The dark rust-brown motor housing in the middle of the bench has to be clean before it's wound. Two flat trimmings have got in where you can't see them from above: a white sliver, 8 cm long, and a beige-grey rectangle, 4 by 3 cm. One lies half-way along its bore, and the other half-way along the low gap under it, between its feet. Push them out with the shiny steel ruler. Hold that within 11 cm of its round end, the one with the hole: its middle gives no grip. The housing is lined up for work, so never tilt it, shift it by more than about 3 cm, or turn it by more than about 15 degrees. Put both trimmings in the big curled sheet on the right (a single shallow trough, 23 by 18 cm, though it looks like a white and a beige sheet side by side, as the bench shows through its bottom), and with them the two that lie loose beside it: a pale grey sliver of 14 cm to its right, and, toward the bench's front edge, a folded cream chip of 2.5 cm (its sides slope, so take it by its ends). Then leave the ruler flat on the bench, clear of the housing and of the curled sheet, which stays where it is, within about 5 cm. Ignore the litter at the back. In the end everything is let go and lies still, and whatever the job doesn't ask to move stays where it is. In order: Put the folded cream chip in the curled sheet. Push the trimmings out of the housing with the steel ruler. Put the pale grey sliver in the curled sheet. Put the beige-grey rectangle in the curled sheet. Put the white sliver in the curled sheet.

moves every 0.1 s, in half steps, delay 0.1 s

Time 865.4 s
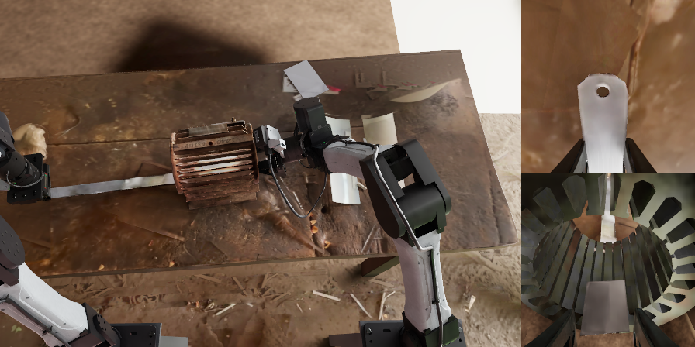C566 R493704346404525487485493599037 L386707328495600500483499599024

R500504500500502498494
R500504500500502498494
R500504500500502498494
R500502500500502498494
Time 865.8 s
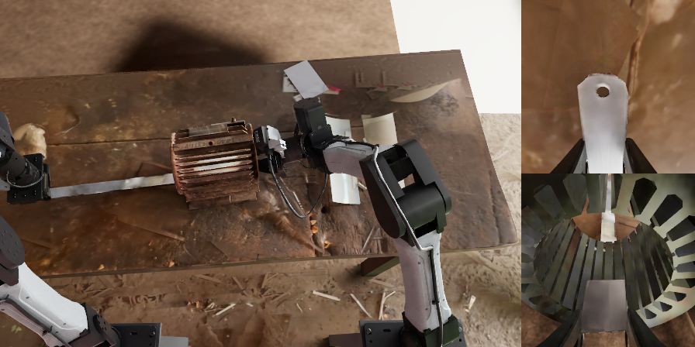C566 R493704346404525487485493599028 L386707328495600500483499599024

R500502500500500498494
R500502498500500500495
R500500500500500500495
R524468502500500500507
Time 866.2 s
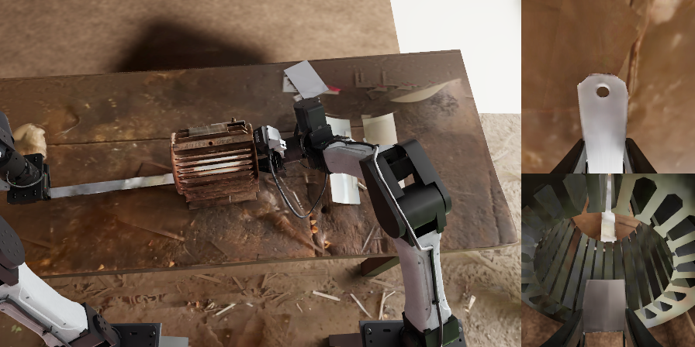C566 R493704346404525487485493599026 L386707328495600500483499599024

R548434507
R543434508
R527440515515498510500
R511446513517496512500
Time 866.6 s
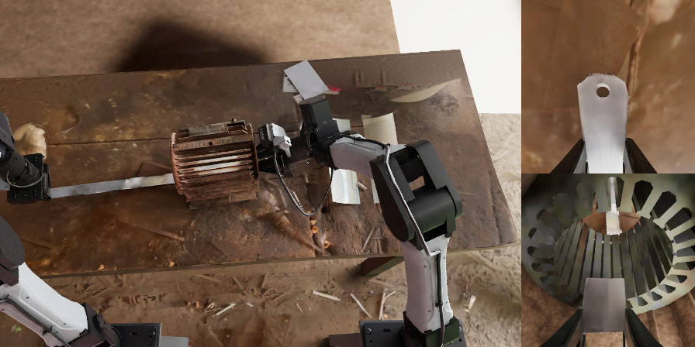C566 R497703344405529486486501599026 L386707328495600500483499599024

R507446509513496511500
R507446511513496511500
R505446511511496511500
R505450509509496511500
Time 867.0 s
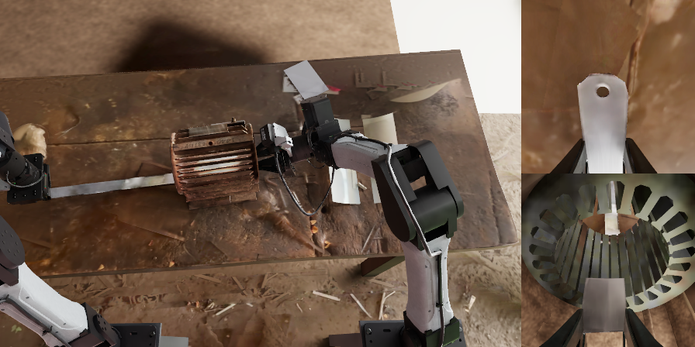C566 R497702345405529487486498599026 L386707328495600500483499599024

R503462508507496509500
R499476506505498507500
R497486506
R498492504
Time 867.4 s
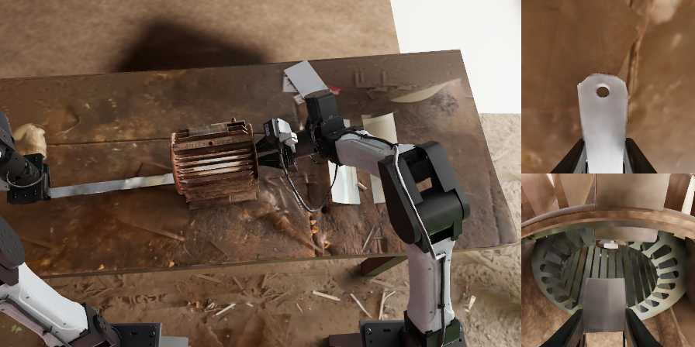C566 R498697345404526487485494599026 L386707328495600500483499599024

R500496504
R500496504
R500496504
hold
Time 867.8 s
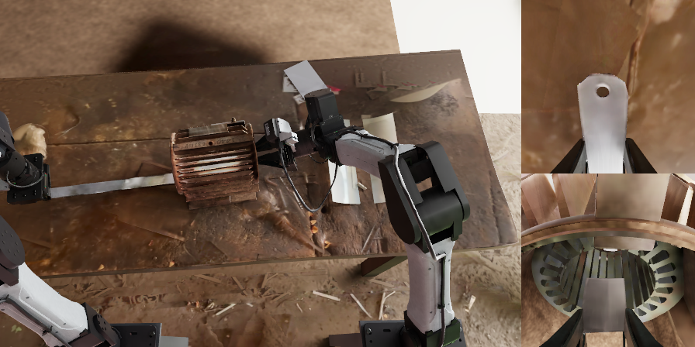C566 R498696345404525486484493599026 L386707328495600500483499599024

hold
hold
hold
hold
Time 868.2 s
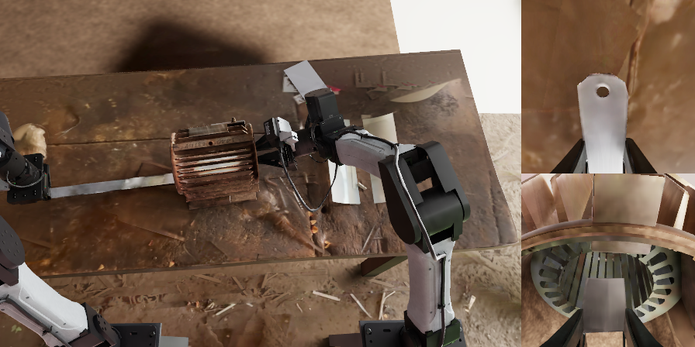C566 R498696346404525487484493599026 L386707328495600500483499599024

R526506499498510496500 L518498500
R553510497495520491500 L536498500500500502490
R575520491489530487500 L558500508
R582534488485534484500 L567494515
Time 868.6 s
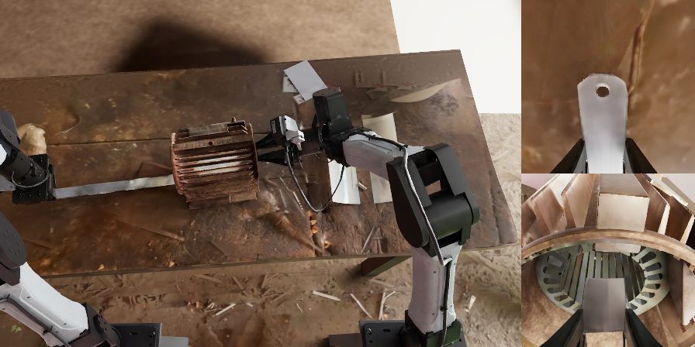C566 R503694347404525492490491599026 L389709328497600499484500599024

R580544486483536484500 L566488519503498506490
R580546484482536482500 L565486515505496509490
R582546486480536482500 L563486512505496509490
R582544486484536482500 L561488510503494510490
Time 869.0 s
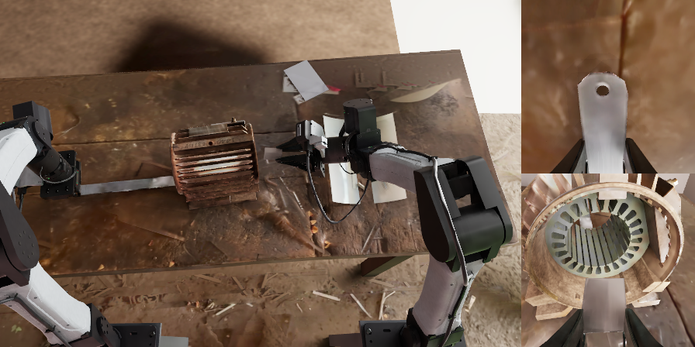C566 R516695346405530508507495600026 L402710331497600499487501599024

R582544486483536484500 L561490512503494510490
R580546484483536484500 L561490512503494510490
R580548484483536484500 L559492512503492510490
R582548484483536484500 L559494512503492510490
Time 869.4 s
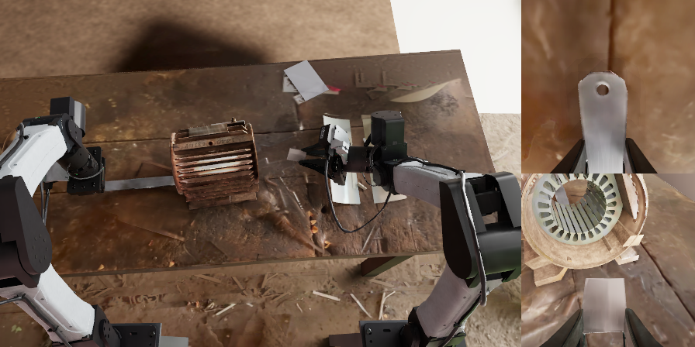C566 R529697345410536524525498597026 L415710334495600499489501599024

R582550484483536484500 L559496512503492510490
R582550482483536484500 L559500514501494510490
R580554480483536484500 L559504514501494508490
R580554480483536484500 L559506518501494508490
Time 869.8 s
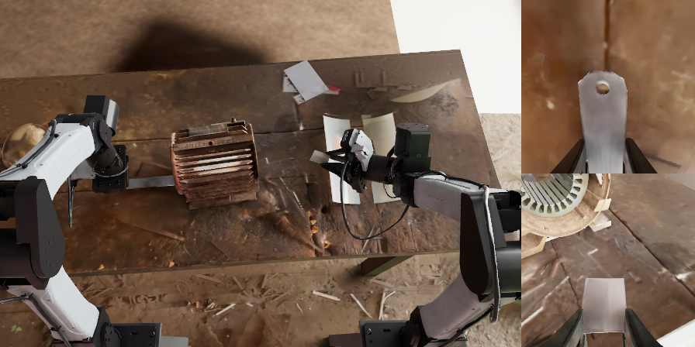C566 R542699345418542539543500590026 L427711335493600499489500599024

R554548481485526488500 L535502516503494508490
R548548483487522489500 L530502517503494508490
R544550480487522491500 L528502517503494508490
R548552479485522490500 L534504519503496508490
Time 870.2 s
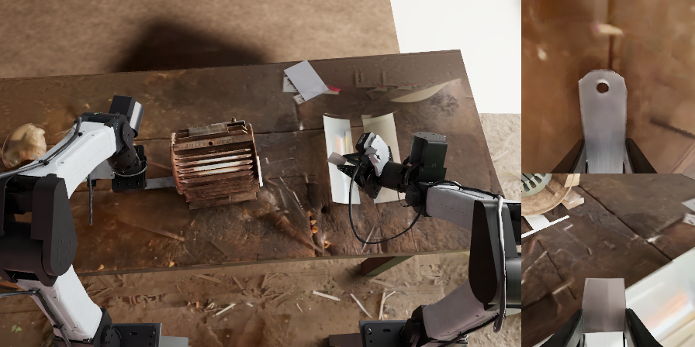C566 R552702345426547548555500584026 L436712335493600498489501599024

R534546479485516492500 L521502516503496508490
R526544478487514493500 L515500516503494506490
R522546476487514493500 L513500515503496506490
R522548476487514493500 L514500518503496506490
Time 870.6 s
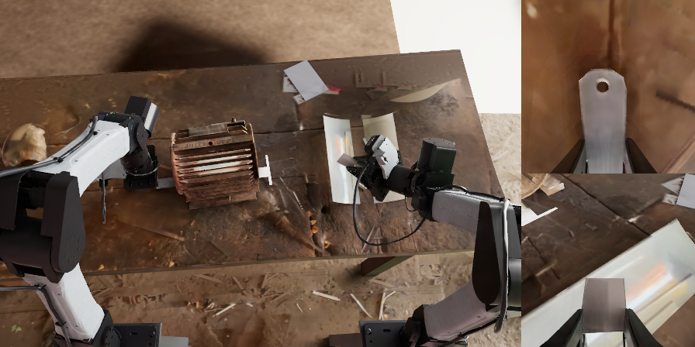C566 R557705345431549553561500579026 L441713336492600498489501599024

R520546478486512495500 L515500516503498506490
R520544478486512495500 L513500515503498506490
R518544478486510495500 L513500515503498506490
R518546478486510495500 L513500515503498506490
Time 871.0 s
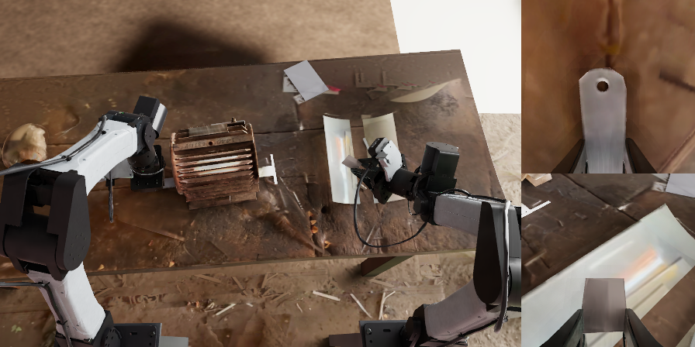C566 R560707345435551556565499576026 L444714336492600498488501599024

R516544478488510495500 L511498515503498506490
R510542477486508497500 L505498515503498506490
R505542474486506497500 L499496514505498507490
R502540476486504499500 L497496514505498507490
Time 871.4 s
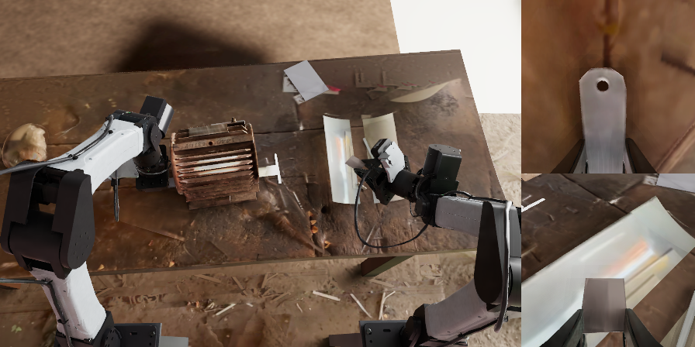C566 R562707345438552558568498574026 L446715337491600498488501599024

R502538476486504499500 L495496512503498506490
R502538476486502499500 L495496512503498506490
R502532480488502499500 L495496512504498504490
R501526486492502499500 L495498508
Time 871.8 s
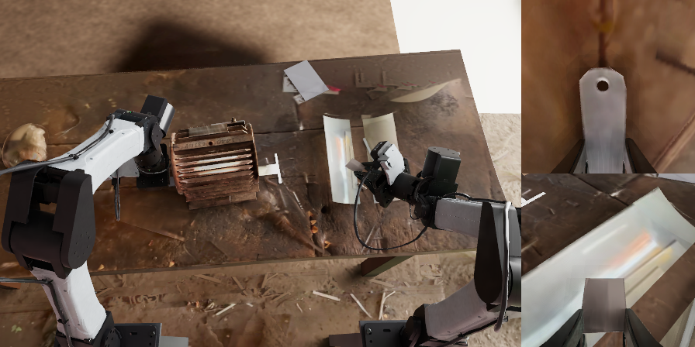C566 R563709343438553558568500573026 L446714337491600499488500599024

R501522490494500499500 L496500504
R501514494 L496500504
hold
hold
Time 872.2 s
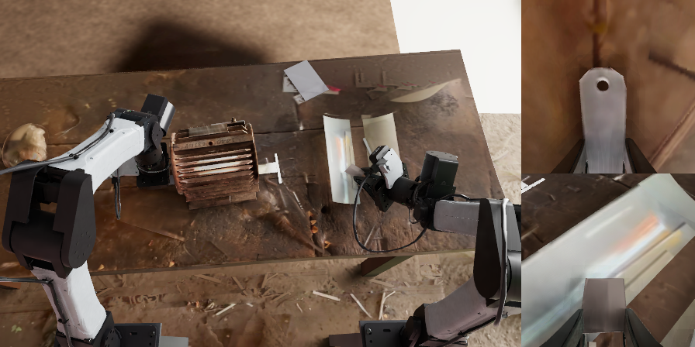C566 R563712342439556556569503572026 L446714338490599500488499599024

hold
hold
R498498500500500500516
R498498500500500500516
R498498500500500500509
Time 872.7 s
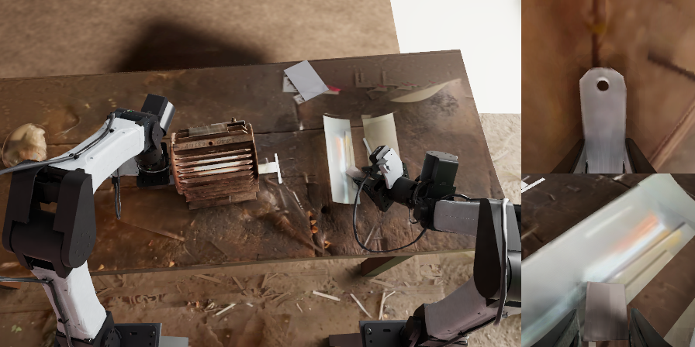C566 R563712342439556556569502572037 L446714338490599500488499599024

hold
hold
hold
R484478500498504498495 L468498499
R468456499496508496495 L438498498500502502490
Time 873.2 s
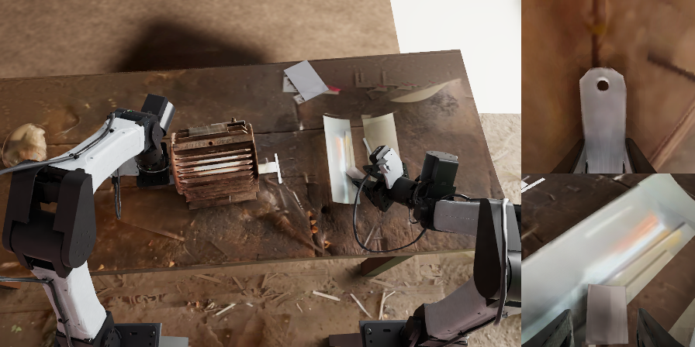C566 R563713342439556556569503572041 L446714338489599500488499599024

R458432502495514493500 L416498496
R467442507498512496500 L435498487498508500490
R461456512498516496495 L439494482498512498490
R446468513496518496495 L433490485500514498490
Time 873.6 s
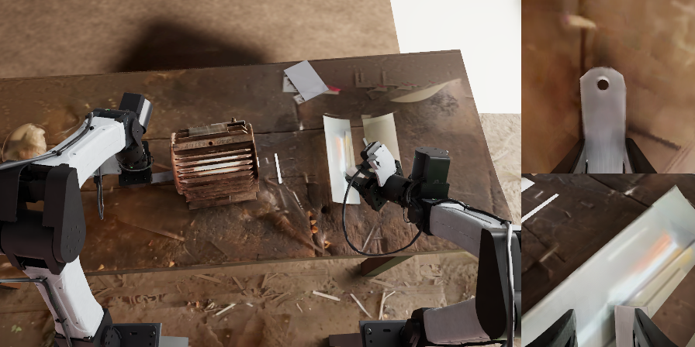C566 R557706340443560556571502570036 L435715339488599499485499599024

R429462511495520493500 L417486484500514498490
R454464516498518496500 L441486486500512496490
R455466524500522496495 L445486486502514496490
R445468527500524496495 L441486488502514496490
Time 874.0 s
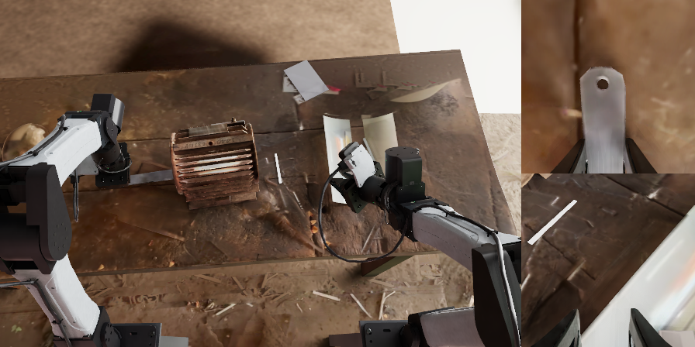C566 R547706338448565555574503567031 L422715339486599499487500599024

R425468523500522496500 L427484485503514494490
R451470525502520498500 L447484487503512494490
R453484525500522498500 L449484489505514494490
R444498521496524496500 L444484492505514494490
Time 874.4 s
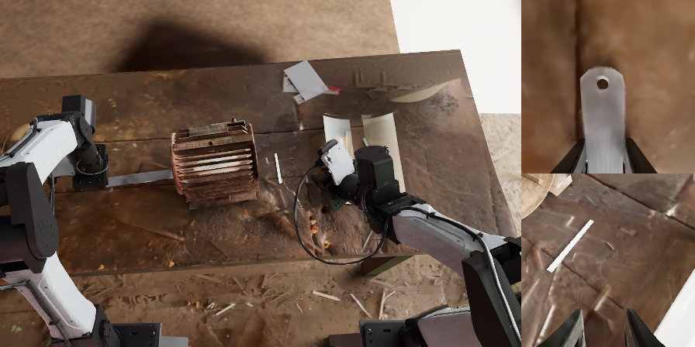C566 R537704339453567557578501563028 L410715338486599498488500599024

R424504517494524495500 L431482491505514494490
R448496519498520498500 L450482495505512494490
R458506522500522498500 L452482501507514493490
R456518522498524496500 L445482507507514493490
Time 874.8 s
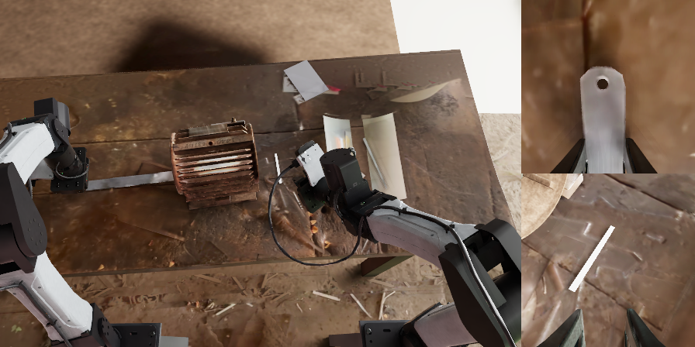C566 R527707339459571557582501558028 L400715335486599497490501599024

R446528517498520496500 L437482510507514493490
R454516520500520498500 L451488509507514493490
R474496523504516502500 L467500507503514490490
R483482524508512505500 L475504506503514488490
